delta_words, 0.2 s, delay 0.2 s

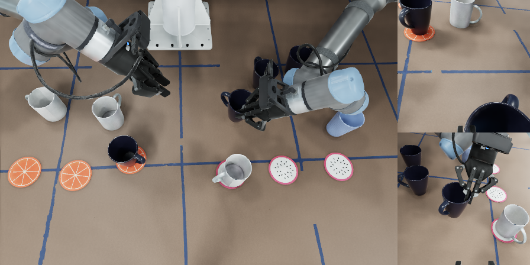R -62 544 361, 65 76 -7, 6 -14 -99, 34. L 157 681 361, -63 76 15, 7 -14 99, 11. Camera 808, 4 92 40, 100 -5 0

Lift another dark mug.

R right 0 close 1 L left 132 up 66 near 63 ccw 5 close 11
